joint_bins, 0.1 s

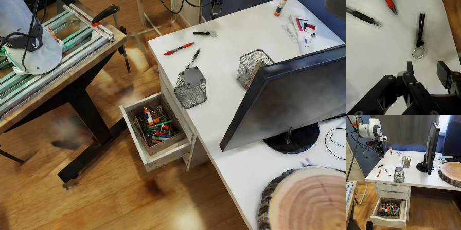R joints 51 34 10 -110 -10 147 26, 314 557 121, 3 6 -100, -67 74 2, 40. Camera 680 -92 681, -30 35 -89, 75 67 1

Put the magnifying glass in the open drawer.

129 129 128 129 128 127 130 114
